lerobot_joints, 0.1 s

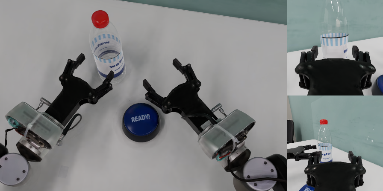R joints 27 20 -39 -73 30 -8 15, 589 4 139, 74 68 1, 68 -74 0, 69. L joints -27 32 49 -65 -30 -24 2, 610 151 103, 88 -47 -1, -47 -88 0, 69. Camera 252 11 820, 39 4 -92, 9 -100 -1
{"right_j1.pos": 27.0, "right_j2.pos": 20.5, "right_j3.pos": -39.0, "right_j4.pos": -72.8, "right_j5.pos": 29.5, "right_j6.pos": -8.0, "right_j7.pos": 15.0, "right_grip.pos": 99, "left_j1.pos": -26.7, "left_j2.pos": 31.7, "left_j3.pos": 49.2, "left_j4.pos": -65.4, "left_j5.pos": -29.6, "left_j6.pos": -24.0, "left_j7.pos": 1.9, "left_grip.pos": 99}

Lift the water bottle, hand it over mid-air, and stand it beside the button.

{"right_j1.pos": 27.0, "right_j2.pos": 20.5, "right_j3.pos": -39.0, "right_j4.pos": -72.8, "right_j5.pos": 29.5, "right_j6.pos": -8.0, "right_j7.pos": 15.0, "right_grip.pos": 99, "left_j1.pos": -23.4, "left_j2.pos": 36.3, "left_j3.pos": 48.4, "left_j4.pos": -73.0, "left_j5.pos": -30.4, "left_j6.pos": -22.6, "left_j7.pos": 3.7, "left_grip.pos": 100}
